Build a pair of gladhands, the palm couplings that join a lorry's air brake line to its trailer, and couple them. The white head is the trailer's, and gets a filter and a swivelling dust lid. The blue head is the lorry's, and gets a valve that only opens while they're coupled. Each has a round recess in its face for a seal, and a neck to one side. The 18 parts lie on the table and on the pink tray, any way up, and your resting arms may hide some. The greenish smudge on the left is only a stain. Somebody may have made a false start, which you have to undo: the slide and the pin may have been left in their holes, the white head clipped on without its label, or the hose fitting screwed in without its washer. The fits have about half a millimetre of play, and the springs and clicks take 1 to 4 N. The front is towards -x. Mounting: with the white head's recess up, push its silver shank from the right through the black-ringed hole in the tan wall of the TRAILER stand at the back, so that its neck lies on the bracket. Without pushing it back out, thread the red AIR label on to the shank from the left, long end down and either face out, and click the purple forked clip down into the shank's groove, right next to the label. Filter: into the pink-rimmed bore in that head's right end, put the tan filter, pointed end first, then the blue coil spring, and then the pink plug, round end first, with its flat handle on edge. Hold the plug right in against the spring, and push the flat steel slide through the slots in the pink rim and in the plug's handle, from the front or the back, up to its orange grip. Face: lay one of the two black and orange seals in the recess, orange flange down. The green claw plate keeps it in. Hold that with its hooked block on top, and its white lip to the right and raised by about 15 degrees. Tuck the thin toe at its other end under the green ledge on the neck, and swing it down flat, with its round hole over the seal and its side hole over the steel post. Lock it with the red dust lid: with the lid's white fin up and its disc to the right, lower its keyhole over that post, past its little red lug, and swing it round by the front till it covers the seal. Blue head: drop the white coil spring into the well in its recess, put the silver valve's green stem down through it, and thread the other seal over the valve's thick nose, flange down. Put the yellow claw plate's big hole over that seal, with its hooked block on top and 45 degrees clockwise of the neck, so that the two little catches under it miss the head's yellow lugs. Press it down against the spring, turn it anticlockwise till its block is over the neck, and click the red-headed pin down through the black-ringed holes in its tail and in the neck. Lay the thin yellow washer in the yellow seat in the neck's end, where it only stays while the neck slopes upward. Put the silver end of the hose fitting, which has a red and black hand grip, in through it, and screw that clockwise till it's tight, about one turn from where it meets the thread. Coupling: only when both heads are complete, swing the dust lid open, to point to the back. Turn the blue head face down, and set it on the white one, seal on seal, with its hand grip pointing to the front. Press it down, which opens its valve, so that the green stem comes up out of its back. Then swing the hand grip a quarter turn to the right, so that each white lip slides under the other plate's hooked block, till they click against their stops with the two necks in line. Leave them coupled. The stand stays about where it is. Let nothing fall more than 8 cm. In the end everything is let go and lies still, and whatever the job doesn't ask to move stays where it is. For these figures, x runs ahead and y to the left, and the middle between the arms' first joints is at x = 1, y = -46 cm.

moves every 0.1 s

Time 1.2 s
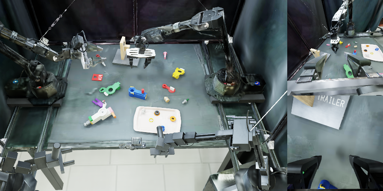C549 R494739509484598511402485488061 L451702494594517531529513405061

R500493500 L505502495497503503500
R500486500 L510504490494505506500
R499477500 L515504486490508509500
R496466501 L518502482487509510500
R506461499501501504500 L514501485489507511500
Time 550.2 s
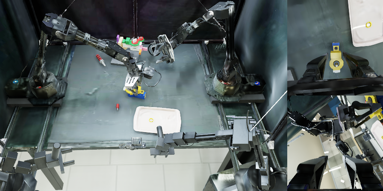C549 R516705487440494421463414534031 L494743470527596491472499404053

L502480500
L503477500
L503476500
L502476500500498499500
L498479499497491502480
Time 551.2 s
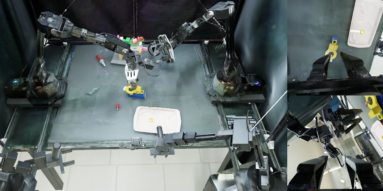C549 R516705487440494421463414534031 L489733469518598489506488401034

L490504495493481508500
L490506495493481508500
L490507497493481509500
L488510497493481510500
L487511498493480510500
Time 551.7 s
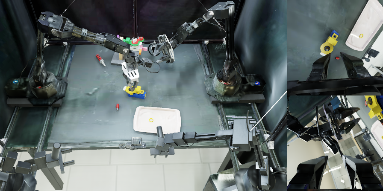C549 R516705487440494421463414534031 L485734466511598483537480409034

L487512498493480510500
L485513498492480510500
L485514498492480511500
L485513498492480511500
L484513497492481511500
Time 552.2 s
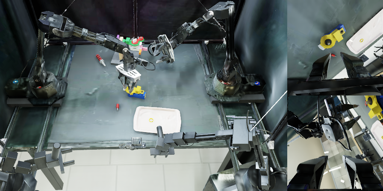C549 R516705487440494421463414534031 L481736464505597474566477429034

L484513497492481511500
L484514498492480511500
L484513498493480511500
L484513497493480511500
L485512497492480511500
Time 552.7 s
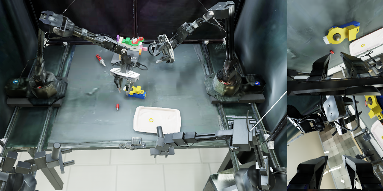C549 R516705487440494421463414534031 L476739462501594465587483455034

L485511497492480511500
L485511497492480510500
L485511496492480510500
L485509496492480510500
L485508497492479510500
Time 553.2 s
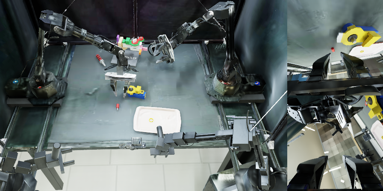C549 R516705487440494421463414534031 L471743460500589455599493486034

L488509496494485507500
L492509496497491504500
L494510495498496503500
L494510495499497503500
L494511495498497503500
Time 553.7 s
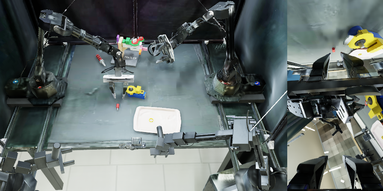C549 R516705487440494421463414534031 L470745459503588452600496498034

L493513494498498504500
L493513494498498504500
L493511495499499503500
L493509496499500503500
L493508497499500503500
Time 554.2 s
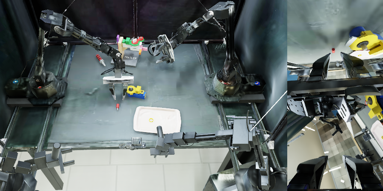C549 R516705487440494421463414534031 L470746458504587451600496501034

L493508497499501503500
L493508497500501503500
L493508497500501503500
L493507497499501503500
L493507497499500503500
L493507498499500503500
L493508498500500503500
L493507498500501503500
L494507498499501503500
L494507498499501503500
L494507498499501503500
L494507498500500503500
L494507498500500503500
L495506498
L494506498
